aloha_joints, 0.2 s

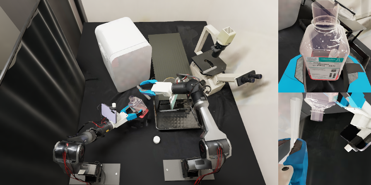R joints 6 88 -80 54 65 -120, 383 -16 285, 32 78 -54, -92 39 1, 10. L joints -4 89 -18 54 -58 89, 338 16 121, 58 -76 -28, -62 -64 45, 79. Camera -93 9 1052, 51 -1 -86, -4 -100 -1
[-0.070, 1.560, -0.308, 0.937, -1.020, 1.551, 0.56, 0.107, 1.528, -1.395, 0.941, 1.126, -2.089, 0.07]

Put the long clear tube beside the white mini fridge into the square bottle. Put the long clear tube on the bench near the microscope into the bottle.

[-0.075, 1.554, -0.304, 0.925, -1.022, 1.558, 0.28, 0.107, 1.528, -1.395, 0.941, 1.126, -2.089, 0.05]
